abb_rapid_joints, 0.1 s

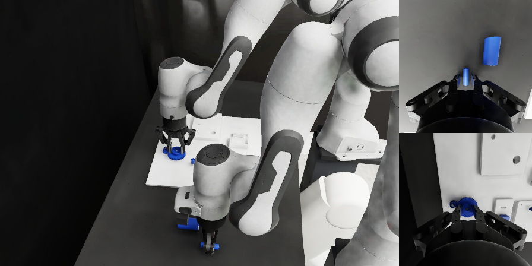R joints 22 29 -7 -121 7 150 53, 558 -105 39, 0 0 -100, -100 -3 0, 31. L joints -13 12 9 -155 -8 168 -42, 398 236 24, 0 0 -100, 2 -100 0, 31. Camera 345 798 880, 11 -76 -64, -99 -15 0
T_ROB_R: MoveAbsJ [21.8,28.8,-7.3,-121.1,7.0,149.6,53.0], vmax, fine, tool0;
T_ROB_R: g_MoveTo 31.3;
T_ROB_L: MoveAbsJ [-12.6,12.2,8.7,-155.3,-8.3,167.5,-42.1], vmax, fine, tool0;
T_ROB_L: g_MoveTo 30.7;

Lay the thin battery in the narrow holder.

T_ROB_R: MoveAbsJ [21.7,29.4,-7.1,-121.0,7.2,150.1,52.9], vmax, fine, tool0;
T_ROB_R: g_MoveTo 0.0;
T_ROB_L: MoveAbsJ [-12.5,12.1,8.6,-155.3,-8.3,167.5,-42.1], vmax, fine, tool0;
T_ROB_L: g_MoveTo 30.6;
